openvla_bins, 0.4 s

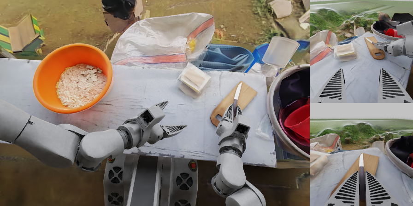R 330 21 763, 36 -59 72, 92 35 -18, 15. L 73 45 677, 66 -21 72, 58 75 -31, 103. Camera 767, -4 -35 -94

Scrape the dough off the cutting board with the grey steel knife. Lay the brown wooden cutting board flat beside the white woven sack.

128 128 130 128 128 128 0 128 128 128 128 128 128 220
